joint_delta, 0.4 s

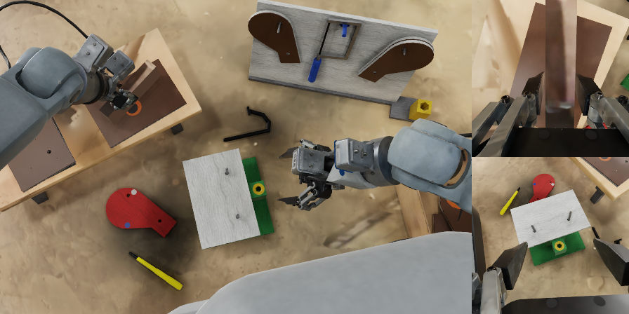R joints -65 27 -7 128 20 -36 -30, 263 -74 282, 17 59 -79, 96 -26 0, 80. L joints -8 -44 75 -79 -63 37 15, 531 193 184, 21 -27 -94, -79 -62 0, 34. Camera 112 45 1191, 22 -5 -97, -21 -98 0

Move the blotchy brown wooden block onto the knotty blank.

R500500500500500500500499 L501501500501501498498466
